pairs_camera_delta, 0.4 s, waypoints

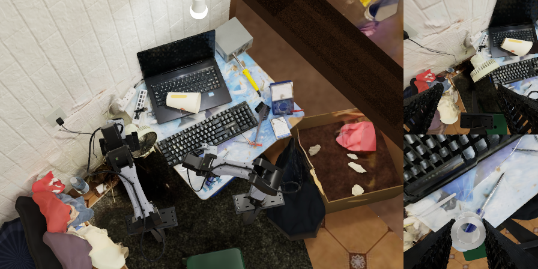R 32 141 2133, 5 4 100, 100 4 -5, 47. L -306 21 1897, -12 -22 97, 98 -19 8, 93. Camera 2518, 0 -31 -95

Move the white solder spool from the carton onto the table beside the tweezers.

R: position x=-35 y=+18 z=+14 rotation rx=+3.3 ry=-1.1 rz=+0.4 grip=-7 | L: rotation rx=+0.0 ry=+0.1 rz=+0.0 grip=+1
